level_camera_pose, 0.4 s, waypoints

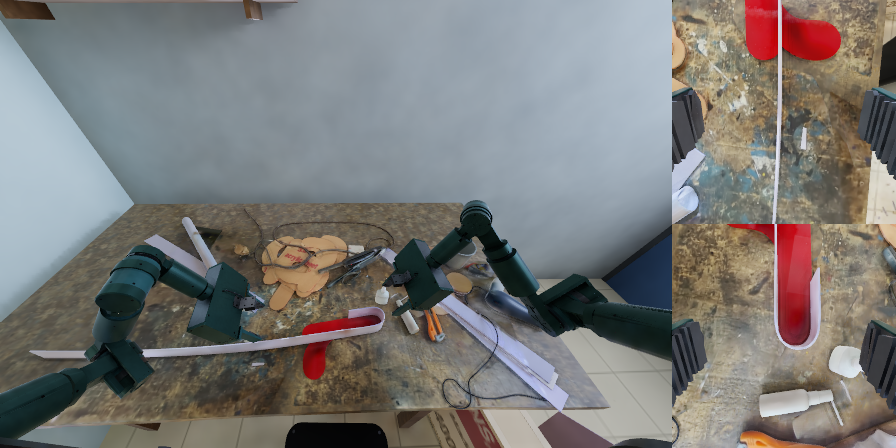R 159 570 339, -43 90 -3, -14 -4 99, 80. L -206 570 272, 42 91 6, 14 0 -99, 80. Base. Camera 775, 0 66 75, 100 0 0
R540642335457590497486496599080 L449643318542591506514500401080 B500500500

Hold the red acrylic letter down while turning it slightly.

R540642335457590497485496599080 L449643318541591506513501401080 B512504500
